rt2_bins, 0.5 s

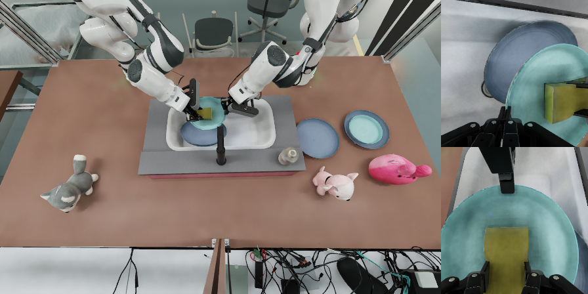R 397 -84 222, -7 48 -87, 100 5 -6, 44. L 390 39 225, 1 -43 -90, 0 -90 43, 4. Camera 826 24 937, -34 -2 -94, 0 100 -2

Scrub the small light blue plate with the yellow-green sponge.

0 147 139 128 128 128 128 242 128 128 129 128 128 128 254
